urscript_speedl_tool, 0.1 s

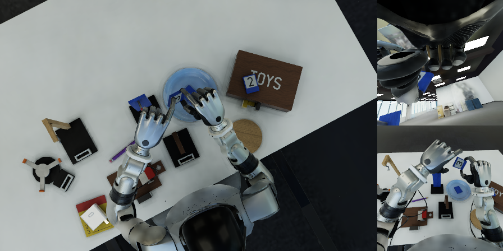R -10 1096 152, -83 24 50, -2 89 -46, 40, tips -8 -64 138, -8 -118 135, 5 -76 88, 19 -80 86, 30 -85 75. L -60 1062 116, 29 58 76, 38 -80 47, 66, tips -9 58 138, -10 139 133, 7 79 84, 22 81 85, 36 82 77. Camera 1339, 0 100 7, 100 0 0

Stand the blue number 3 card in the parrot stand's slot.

speedl(in_tool([0.000, 0.000, 0.000, 0.00, 0.00, 0.00]), a=5) # right
rq_move(255) # right
set_thumb([0.000, 0.000, 0.000]) # right
set_index([0.000, 0.000, 0.000]) # right
set_middle([0.000, 0.000, 0.000]) # right
set_ring([0.000, 0.000, 0.000]) # right
set_little([0.000, 0.000, 0.000]) # right
speedl(in_tool([-0.006, 0.007, 0.042, 0.00, 0.00, 0.00]), a=5) # left
rq_move(63) # left
set_thumb([0.000, 0.000, 0.000]) # left
set_index([0.000, 0.000, 0.000]) # left
set_middle([0.000, 0.000, 0.000]) # left
set_ring([0.000, 0.000, 0.000]) # left
set_little([0.000, 0.000, 0.000]) # left
